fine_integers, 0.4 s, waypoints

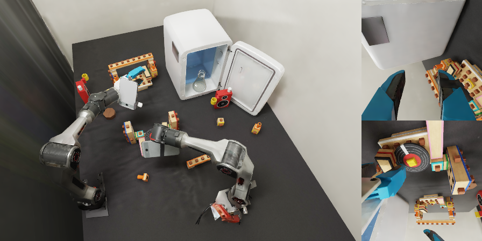R 301 2 90, 44 1 -90, -3 100 0, 55. L 534 115 246, 76 -55 -34, -20 31 -93, 54. Camera -191 -45 1030, 51 -3 -86, -3 -100 1
30085,162,9021,-406,26842,60,5508,53419,11490,24553,-8614,20005,-13033,5441

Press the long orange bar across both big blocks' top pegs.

30210,317,9326,-508,26757,131,5556,53427,11491,24548,-8608,20008,-13025,5548
